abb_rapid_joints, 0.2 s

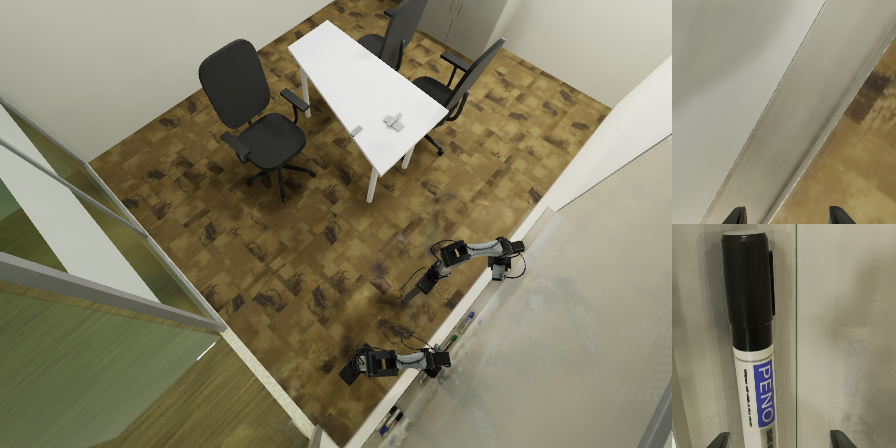R joints 47 95 58 -36 17 -46, 269 -91 56, 42 1 -91, 91 0 42, 32. L joints 54 80 68 -63 24 112, 221 500 162, 47 -5 -88, -78 -49 -39, 27. Camera -92 -374 1735, -27 29 -92, 72 69 0
T_ROB_R: MoveAbsJ [47.4,94.6,57.7,-35.6,17.4,-45.5], vmax, fine, tool0;
T_ROB_R: g_MoveTo 32.0;
T_ROB_L: MoveAbsJ [54.3,79.9,67.7,-62.9,24.0,112.3], vmax, fine, tool0;
T_ROB_L: g_MoveTo 26.6;

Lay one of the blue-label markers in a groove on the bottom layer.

T_ROB_R: MoveAbsJ [46.6,97.6,55.2,-31.0,17.2,-46.7], vmax, fine, tool0;
T_ROB_R: g_MoveTo 33.2;
T_ROB_L: g_MoveTo 27.5;
